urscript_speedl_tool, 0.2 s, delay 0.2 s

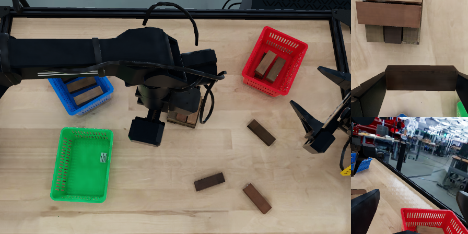R 270 534 219, -75 4 66, 63 -22 74, 80. L -27 631 207, -1 100 1, -21 1 -98, 68. Camera 708, 3 96 29, 100 -3 0

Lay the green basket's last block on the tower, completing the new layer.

speedl(in_tool([0.000, 0.000, 0.000, 0.00, 0.00, 0.00]), a=5) # right
rq_move(0) # right
speedl(in_tool([0.031, -0.037, 0.013, 0.01, 0.02, 0.04]), a=5) # left
rq_move(73) # left
